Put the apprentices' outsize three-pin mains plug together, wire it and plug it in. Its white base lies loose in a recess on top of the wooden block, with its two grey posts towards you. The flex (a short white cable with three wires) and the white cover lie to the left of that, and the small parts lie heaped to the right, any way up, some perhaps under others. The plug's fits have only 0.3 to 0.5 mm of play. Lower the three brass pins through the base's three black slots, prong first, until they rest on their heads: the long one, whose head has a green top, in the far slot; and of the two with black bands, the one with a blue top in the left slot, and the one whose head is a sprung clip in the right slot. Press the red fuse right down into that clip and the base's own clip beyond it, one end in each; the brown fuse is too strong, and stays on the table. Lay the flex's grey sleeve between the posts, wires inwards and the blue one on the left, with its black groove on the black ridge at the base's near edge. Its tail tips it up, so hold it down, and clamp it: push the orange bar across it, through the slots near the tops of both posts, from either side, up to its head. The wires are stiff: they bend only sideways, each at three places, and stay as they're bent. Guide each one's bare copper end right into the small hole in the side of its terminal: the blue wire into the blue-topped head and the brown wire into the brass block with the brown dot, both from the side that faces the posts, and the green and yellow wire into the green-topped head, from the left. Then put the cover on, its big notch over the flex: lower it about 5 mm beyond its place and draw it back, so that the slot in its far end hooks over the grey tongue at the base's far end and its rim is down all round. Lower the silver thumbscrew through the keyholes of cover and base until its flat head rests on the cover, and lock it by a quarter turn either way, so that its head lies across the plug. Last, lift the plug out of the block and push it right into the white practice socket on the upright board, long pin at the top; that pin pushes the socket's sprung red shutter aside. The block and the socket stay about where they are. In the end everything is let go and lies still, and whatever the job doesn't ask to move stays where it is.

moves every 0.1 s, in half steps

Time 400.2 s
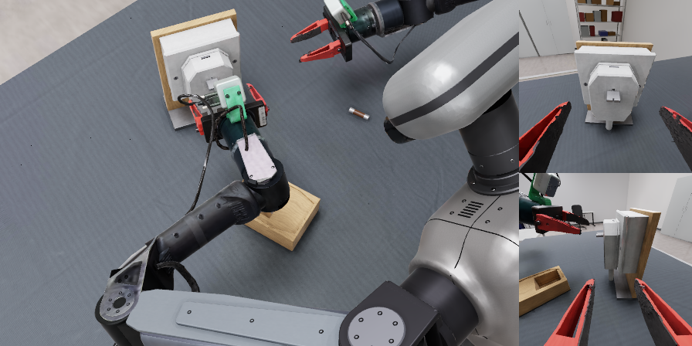C560 R514738449407514466465500594042 L481731421466524591593500536098

done
